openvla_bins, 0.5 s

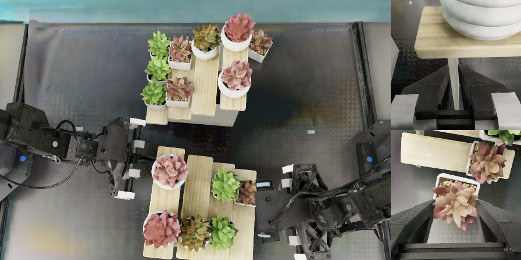R 158 152 640, -30 29 91, -6 -96 28, 42. L -58 71 698, 91 21 36, -10 95 -29, 7. Camera 811, 2 -29 -96

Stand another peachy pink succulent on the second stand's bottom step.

104 142 146 128 126 120 0 128 128 128 128 128 128 0
